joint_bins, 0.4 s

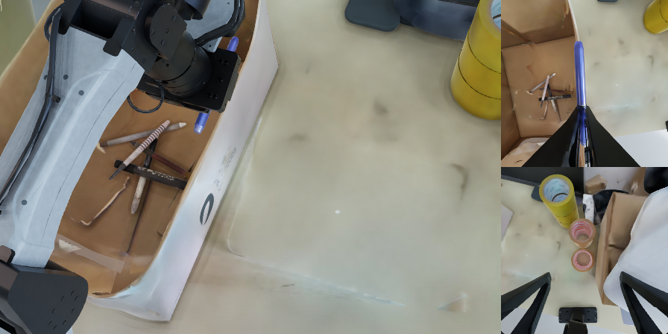R joints -13 76 99 -84 -7 -11, 274 -352 310, 50 1 -87, 0 -100 -1, 98. L joints -25 113 126 -87 0 -7, 377 136 237, 25 -11 -96, -31 -95 3, 10. Camera 0 -1 855, 41 12 -90, 5 -99 -11

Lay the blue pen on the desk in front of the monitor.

128 128 128 128 128 128 255 99 137 128 130 124 97 0
